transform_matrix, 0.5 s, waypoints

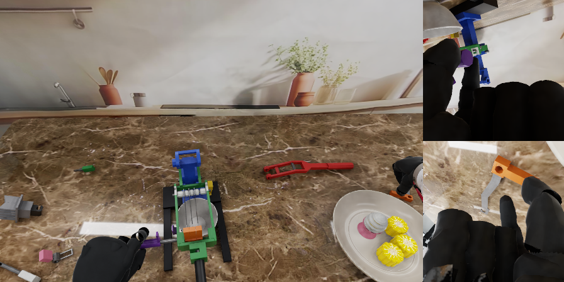R 540 -548 34, 10 19 -98, -76 65 4, 20, tips 8 -134 197, 17 -156 186, -25 -133 94, -8 -135 88, 8 -125 80. L 354 130 103, 51 -64 -57, 80 11 59, 13, tips 0 138 196, 5 154 185, -23 131 94, -13 128 84, 4 124 76. Camera 160 -10 625, 69 0 -73, 0 -100 0
right matrix: -0.642 -0.760 0.103 0.540 -0.738 0.649 0.187 -0.548 -0.209 0.044 -0.977 0.034; gripper: 0.020; thumb: 0.008 -0.134 0.197; index: 0.017 -0.156 0.186; middle: -0.025 -0.133 0.094; ring: -0.008 -0.135 0.088; little: 0.008 -0.125 0.080
left matrix: 0.314 0.800 0.511 0.354 0.760 0.111 -0.640 0.130 -0.569 0.590 -0.574 0.103; gripper: 0.013; thumb: 0.000 0.138 0.196; index: 0.005 0.154 0.185; middle: -0.023 0.131 0.094; ring: -0.013 0.128 0.084; little: 0.004 0.124 0.076

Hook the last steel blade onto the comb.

right matrix: -0.633 -0.767 0.103 0.540 -0.747 0.641 0.179 -0.547 -0.203 0.036 -0.978 0.011; gripper: 0.023
left matrix: 0.313 0.800 0.512 0.354 0.760 0.112 -0.640 0.130 -0.569 0.589 -0.573 0.103; gripper: 0.000
